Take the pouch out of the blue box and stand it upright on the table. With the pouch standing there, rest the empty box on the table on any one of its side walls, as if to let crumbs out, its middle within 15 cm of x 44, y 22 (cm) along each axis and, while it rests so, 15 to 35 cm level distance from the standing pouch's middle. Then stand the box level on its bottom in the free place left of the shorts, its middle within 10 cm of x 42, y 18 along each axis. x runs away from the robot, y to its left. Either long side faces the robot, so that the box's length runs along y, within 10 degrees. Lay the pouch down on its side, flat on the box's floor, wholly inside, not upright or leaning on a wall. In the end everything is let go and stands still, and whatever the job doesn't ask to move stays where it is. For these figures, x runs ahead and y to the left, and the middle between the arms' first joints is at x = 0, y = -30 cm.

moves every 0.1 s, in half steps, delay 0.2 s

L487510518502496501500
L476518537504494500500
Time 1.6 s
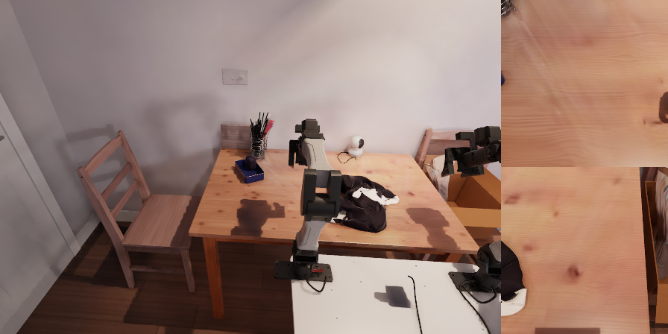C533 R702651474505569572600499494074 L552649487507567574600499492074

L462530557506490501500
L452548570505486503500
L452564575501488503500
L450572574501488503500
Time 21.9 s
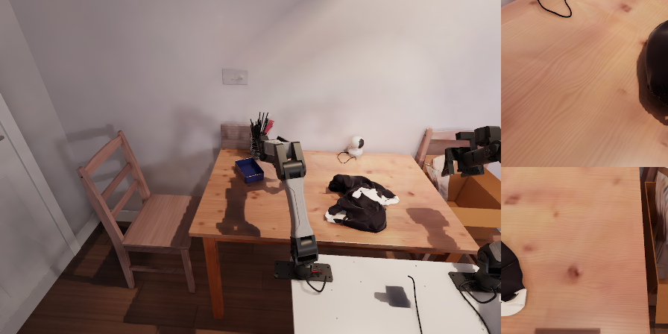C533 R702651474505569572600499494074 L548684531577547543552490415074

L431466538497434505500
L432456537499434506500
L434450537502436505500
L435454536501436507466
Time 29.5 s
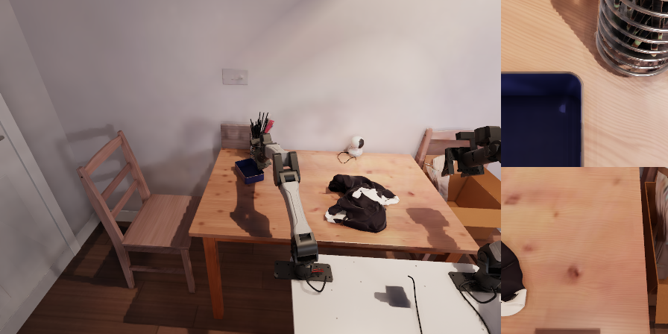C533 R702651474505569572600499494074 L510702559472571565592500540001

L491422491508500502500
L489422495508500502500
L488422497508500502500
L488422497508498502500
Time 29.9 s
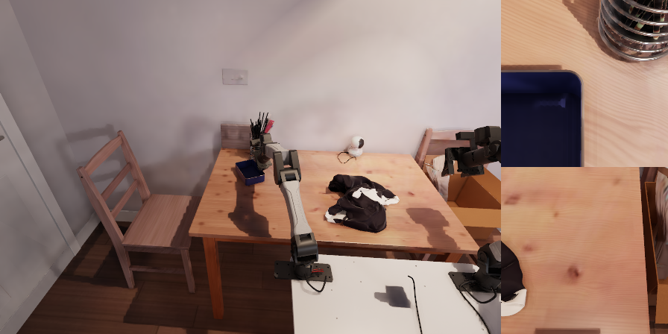C533 R702651474505569572600499494074 L511702556473573563592501539001

L489424499510498502500
L492428507512498503500
L495438515514500504500
L498460514512500503500
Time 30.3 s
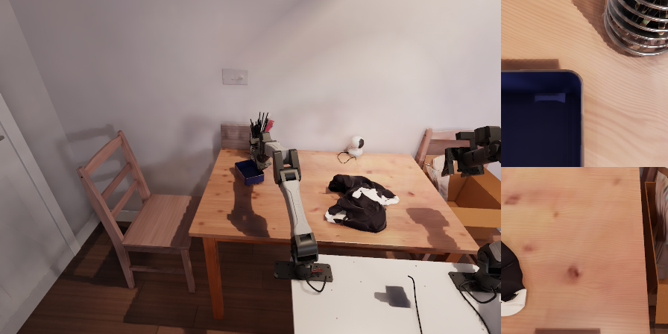C533 R702651474505569572600499494074 L510698554473574562592501540001

L499484511505500503500
L500500509
L500504509
L501508507
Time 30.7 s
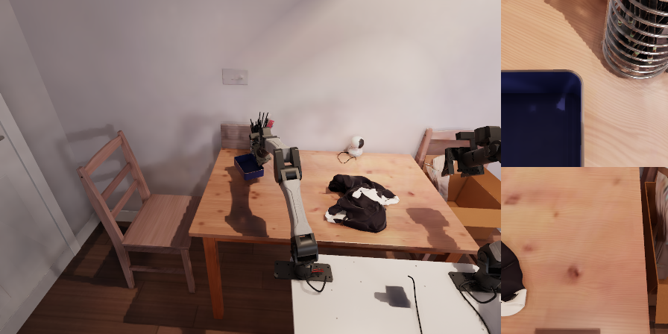C533 R702651474505569572600499494074 L509692555472571565592500540001

L502514505
L503516504
L503516504
L501518503
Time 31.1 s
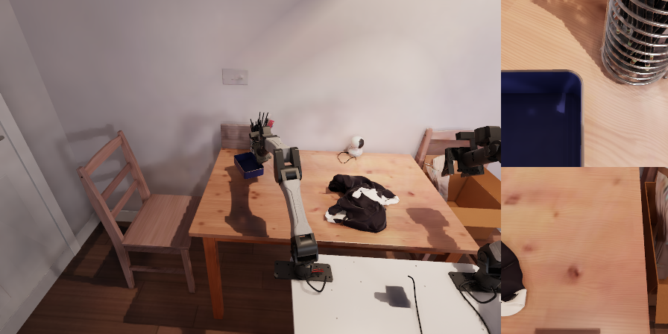C533 R702651474505569572600499494074 L509690556472570566592500540001

L500518500
L498520499
L500518500
L500518500
L498518499
L498514499
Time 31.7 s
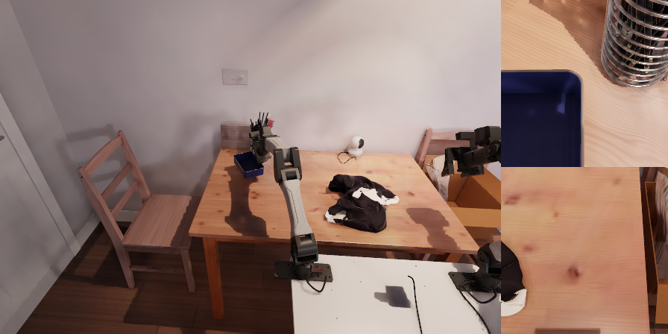C533 R702651474505569572600499494074 L509690556472570566592500540001

L497508501
L499502502
hold
hold
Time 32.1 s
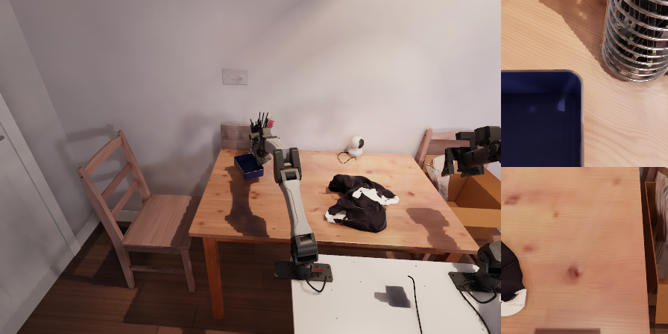C533 R702651474505569572600499494074 L509692556472570565592500540001

hold
L497492496507498494500
L495484491512494488500
L497470483520490476500
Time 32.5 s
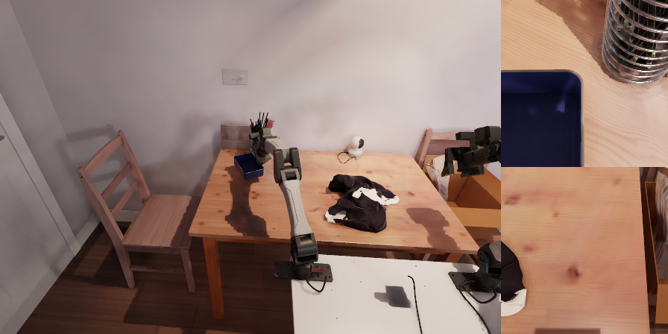C533 R702651474505569572600499494074 L509692556472570566592500540001

L495436478529486467500
L488382488545482461500
L486348498557478458499
L490354498558478457499
